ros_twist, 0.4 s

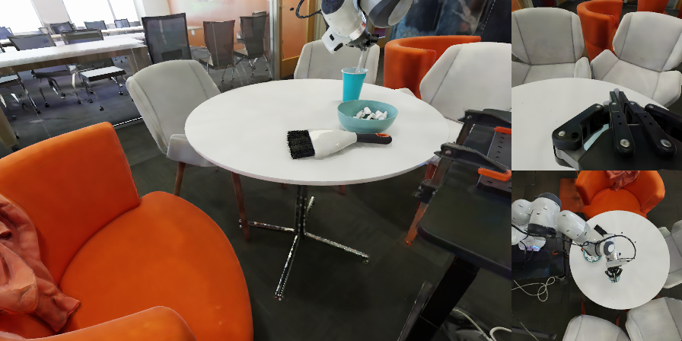R 594 -390 196, 7 -89 -45, -100 -9 3, 8. Camera 186 618 359, 59 -58 -56, -73 -68 -6

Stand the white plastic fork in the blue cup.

twist: {linear: {x: 0.001, y: 0.000, z: -0.065}, angular: {x: 0.00, y: -0.01, z: 0.00}}
gripper: {position: 0.000}
